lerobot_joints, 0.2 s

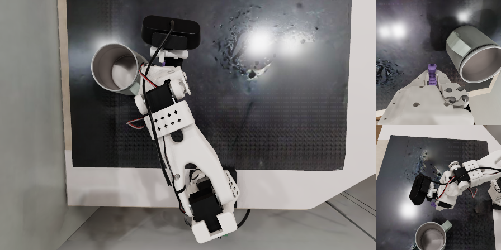R joints -22 -4 7 68 62, 219 95 105, 29 12 -95, 12 98 16, 6. Camera 163 21 544, -8 6 -100, -1 -100 -6
{"j1.pos": -22.3, "j2.pos": -3.9, "j3.pos": 6.8, "j4.pos": 68.3, "j5.pos": 61.9, "grip.pos": 6}

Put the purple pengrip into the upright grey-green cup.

{"j1.pos": -28.9, "j2.pos": 5.3, "j3.pos": -8.5, "j4.pos": 72.4, "j5.pos": 74.4, "grip.pos": 0}
